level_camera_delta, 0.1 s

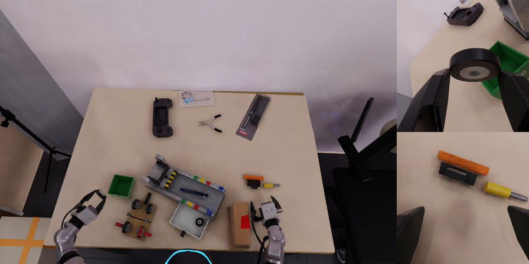R 260 1058 255, -13 41 90, 96 -17 22, 82. L -383 951 247, 41 28 87, 61 62 -49, 45. Camera 1099, 0 88 48, 100 1 0

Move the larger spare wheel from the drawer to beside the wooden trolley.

L470503486499484484455
